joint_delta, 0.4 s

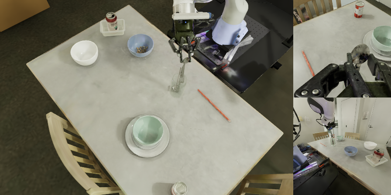R joints 47 -37 -53 -164 61 160 62, 438 70 268, 48 66 -58, 81 -59 -1, 31. Camera 933 394 994, -31 -36 -88, -76 65 0

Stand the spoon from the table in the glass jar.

R586531414517592513384469
